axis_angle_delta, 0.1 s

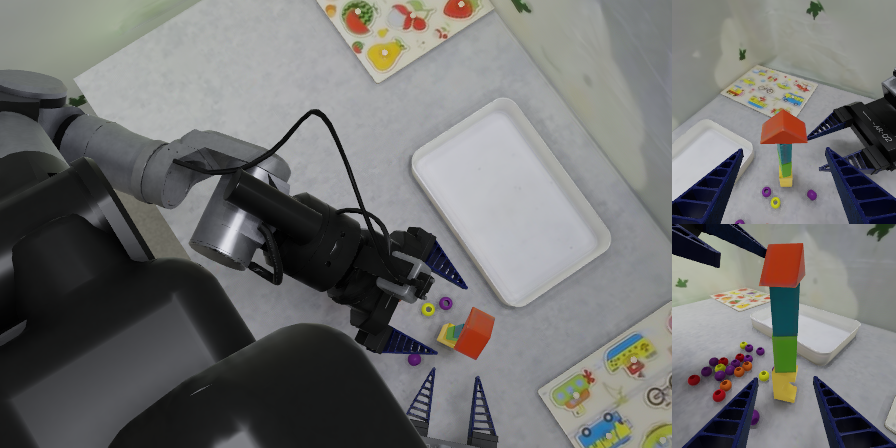R 249 -87 100, 69 70 -18, 71 -71 0, 56. L 270 -13 205, 45 -80 -40, -87 -49 -1, 83. Camera 133 14 1114, 10 15 -98, 83 -56 0

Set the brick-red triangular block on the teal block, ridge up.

right position: 0.0 0.0 0.0; gripper: 5.6
left position: -0.3 0.6 0.8; rotation: -0.57 -0.78 0.24 0.2; gripper: 8.3
